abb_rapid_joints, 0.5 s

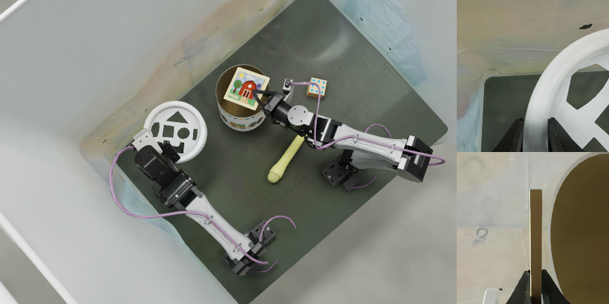R joints 28 66 40 10 17 91, 362 -88 274, 95 18 -25, -23 -11 -97, 4. L joints 5 93 103 -59 4 5, 423 258 333, 67 -1 -74, -2 -100 0, 16. Camera 182 172 1480, 8 -7 -99, -64 -77 0
T_ROB_R: MoveAbsJ [28.5,66.0,40.4,10.3,17.1,91.2], vmax, fine, tool0;
T_ROB_R: g_MoveTo 4.1;
T_ROB_L: MoveAbsJ [5.4,92.7,103.1,-58.7,4.5,4.7], vmax, fine, tool0;
T_ROB_L: g_MoveTo 16.3;

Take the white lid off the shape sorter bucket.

T_ROB_R: MoveAbsJ [28.9,71.2,50.6,-6.7,18.0,92.5], vmax, fine, tool0;
T_ROB_R: g_MoveTo 0.0;
T_ROB_L: g_MoveTo 0.0;
